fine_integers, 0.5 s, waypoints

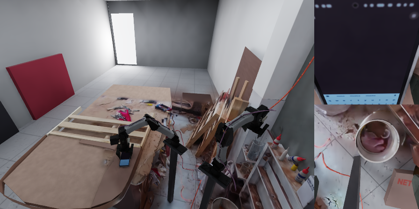R 284 -284 335, 57 -9 -82, -13 -99 3, 87. L -432 384 69, 2 0 -100, 77 -64 2, 86. Camera -801 -405 1064, 59 63 -50, 73 -68 0
28411,-28396,33476,29321,-1736,9237,8700,-43225,38398,6885,28380,13244,251,8630

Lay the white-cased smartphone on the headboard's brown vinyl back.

28020,-41240,29137,25273,-6176,11384,7772,-44171,39010,9408,28281,13116,188,8699
